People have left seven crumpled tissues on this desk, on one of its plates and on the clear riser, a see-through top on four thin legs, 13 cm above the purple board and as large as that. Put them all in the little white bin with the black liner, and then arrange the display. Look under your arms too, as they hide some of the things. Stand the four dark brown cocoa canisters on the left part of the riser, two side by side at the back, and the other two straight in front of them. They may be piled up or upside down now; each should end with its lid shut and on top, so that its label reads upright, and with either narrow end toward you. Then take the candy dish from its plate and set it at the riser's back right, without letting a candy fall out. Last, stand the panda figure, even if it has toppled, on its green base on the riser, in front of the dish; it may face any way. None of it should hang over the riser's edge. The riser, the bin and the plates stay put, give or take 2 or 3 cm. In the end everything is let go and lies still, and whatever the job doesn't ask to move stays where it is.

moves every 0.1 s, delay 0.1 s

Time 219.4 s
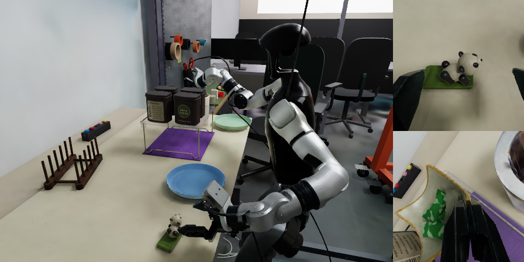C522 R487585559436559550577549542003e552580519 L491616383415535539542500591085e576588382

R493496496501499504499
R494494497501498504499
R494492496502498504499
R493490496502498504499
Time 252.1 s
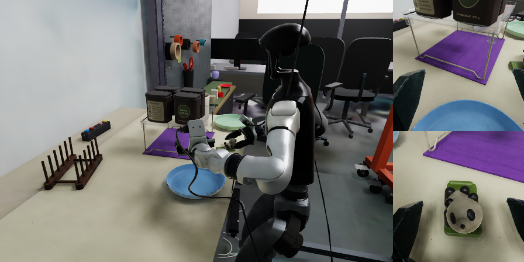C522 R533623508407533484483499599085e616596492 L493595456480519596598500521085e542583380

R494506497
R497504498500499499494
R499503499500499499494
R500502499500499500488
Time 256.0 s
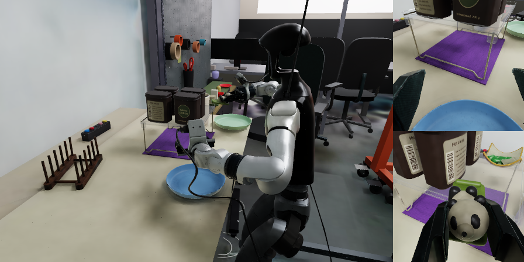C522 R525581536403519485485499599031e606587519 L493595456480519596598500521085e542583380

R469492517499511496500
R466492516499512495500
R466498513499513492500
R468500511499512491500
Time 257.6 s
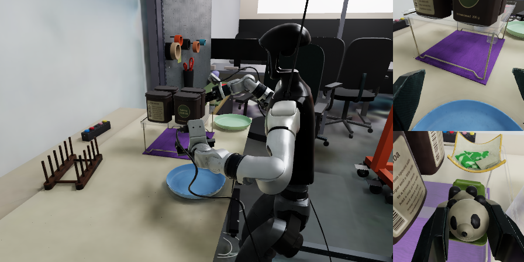C522 R503587542408537510511500599031e585585528 L493595456480519596598500521085e542583380

R498494504
R499492504501501503500
R498492504501501503500
R498491504501501503500
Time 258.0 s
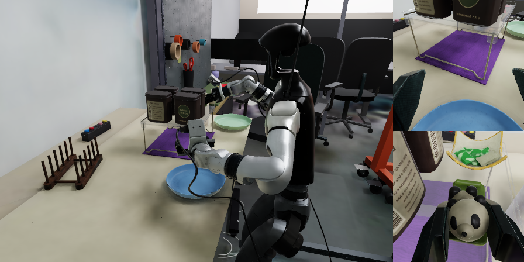C522 R503588542408537511511500599031e585585528 L493595456480519596598500521085e542583380

R498491504501501503500
R498491503
R498490503
R499491504
R499491503
R498491503
R498490504
R498490504
R498490504
R498490504
R498491504
R498491504
R499493504
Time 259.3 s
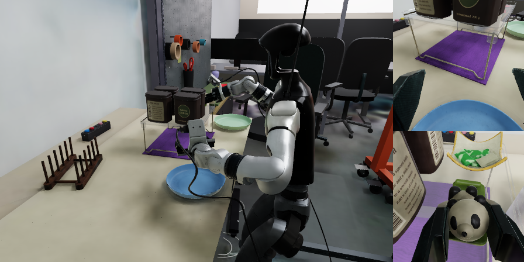C522 R502588542408537511511500599031e585586528 L493595456480519596598500521085e542583380

R499493503
R499493503
R500494503
R500495502
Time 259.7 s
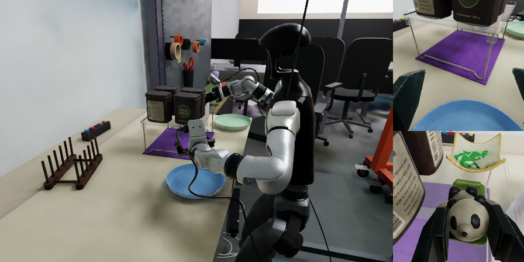C522 R502587543407536511512500599031e585586528 L493595456480519596598500521085e542583380

R500495502
R500496502
R500496502
R500496502
R500501502
R500506502
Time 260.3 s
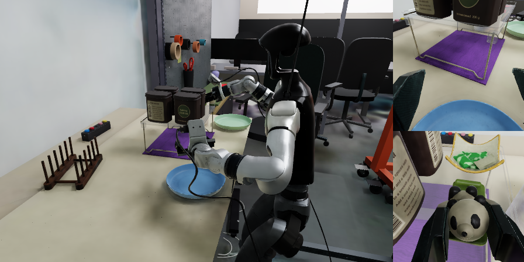C522 R502587543407536511512500599031e585586528 L493595456480519596598500521085e542583380

R500508502
R500509500
R500507501
R499506501
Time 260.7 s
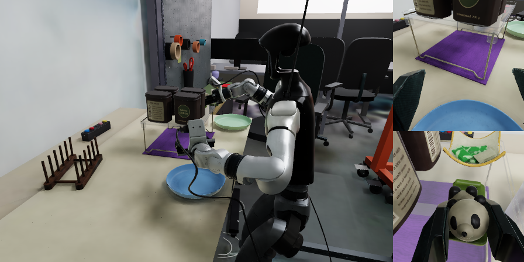C522 R503590543407535512512500599031e586587527 L493595456480519596598500521085e542583380

R499503501
hold
R500501500500500499522
R500501500500500499522
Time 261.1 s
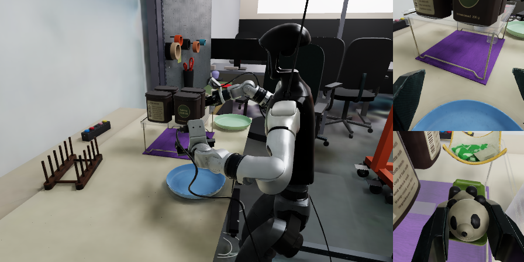C522 R502591543407534512512499599038e586588526 L493595456480519596598500521085e542583380

R501501500500500499513
hold
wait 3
R503492501
R506485500
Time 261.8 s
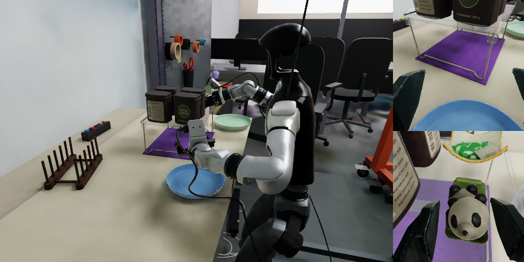C522 R503591543407535512512499599051e587587527 L493595456480519596598500521085e542583380

R511475499
R514468497
R514466497500499501535
R514469497499499501535
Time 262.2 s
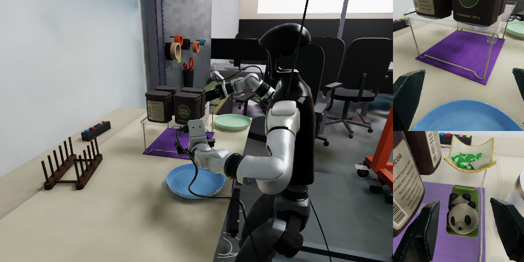C522 R507581543407535512512498599065e587583529 L493595456480519596598500521085e542583380

R511477498499500500521
R508483498
R504492498
R502497499
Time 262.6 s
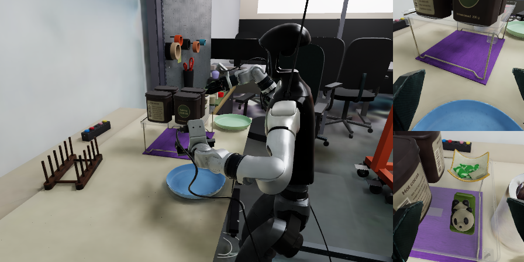C522 R510574543407535512512498599085e587580530 L493595456480519596598500521085e542583380

hold
hold
hold
hold
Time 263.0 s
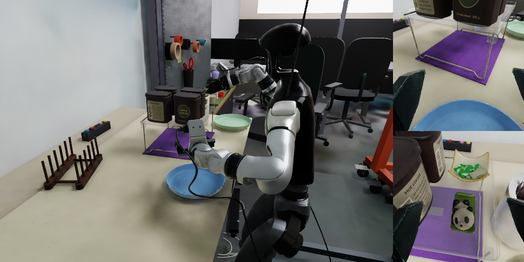C522 R510574542407535512512499599085e587580530 L493595456480519596598500521085e542583380

hold
hold
hold
hold
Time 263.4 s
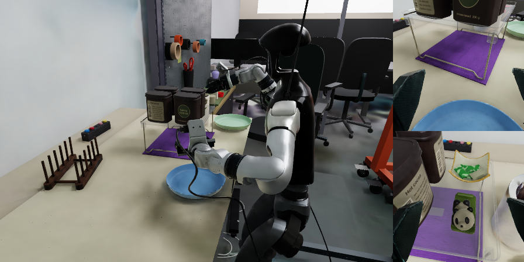C522 R510574542407535512512499599085e587580530 L493595456480519596598500521085e542583380

hold
hold
hold
hold
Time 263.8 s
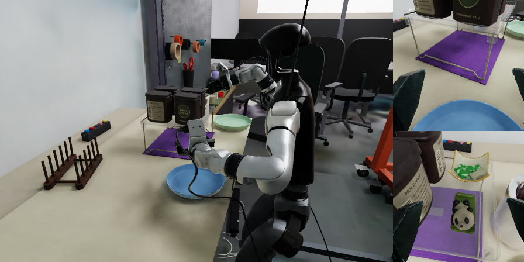C522 R510574542407535512512499599085e587580530 L493595456480519596598500521085e542583380

hold
hold
hold
hold
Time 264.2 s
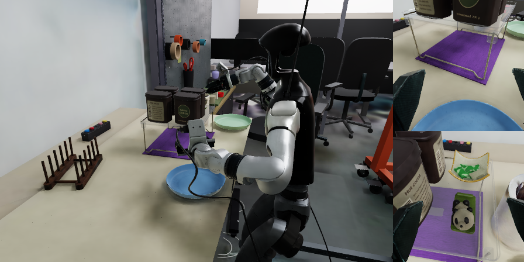C522 R510574542407535512512499599085e587580530 L493595456480519596598500521085e542583380

done
